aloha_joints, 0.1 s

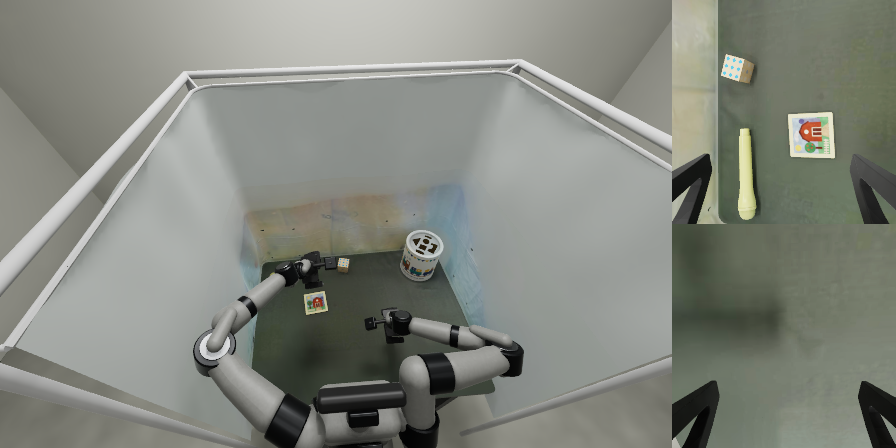R joints -55 74 -75 -142 -8 59 -57, 305 -191 149, 2 -3 -100, 100 -2 2, 90. L joints -100 52 -86 -101 43 22 -41, 480 85 352, 33 -40 -86, -94 -4 -34, 89. Camera -108 52 1245, 69 -4 -72, -7 -100 -1
[-1.741, 0.906, -1.496, -1.756, 0.745, 0.387, -0.724, 0.99, -0.951, 1.288, -1.313, -2.473, -0.134, 1.033, -0.992, 1.00]

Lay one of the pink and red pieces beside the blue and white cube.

[-1.529, 0.814, -1.310, -1.667, 0.577, 0.348, -0.817, 0.99, -0.951, 1.293, -1.310, -2.469, -0.133, 1.024, -0.993, 0.99]
